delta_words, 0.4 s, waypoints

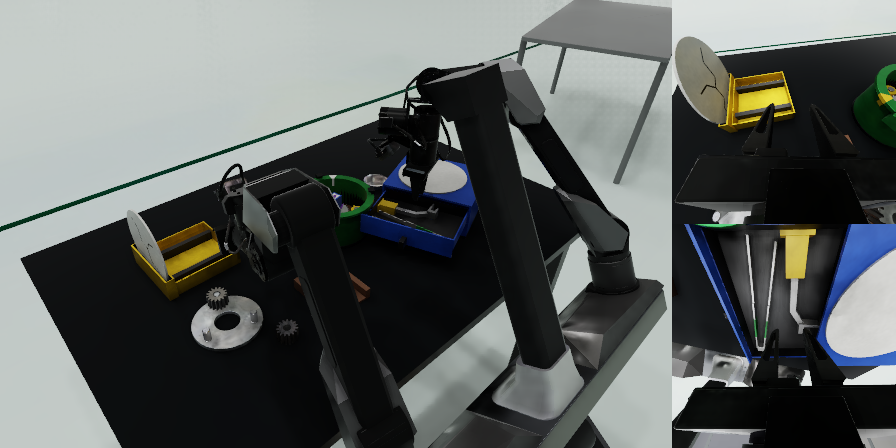R 185 568 905, 0 100 0, 45 0 89, 28. L -204 553 754, -47 37 80, 87 3 50, 44. Camera 694, 0 59 81, 100 0 0

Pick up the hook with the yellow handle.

R left 5 down 9 away 5 tipaway 0 open 1 L right 132 up 14 away 102 tipnear 6 cw 16 tipright 3 open 1
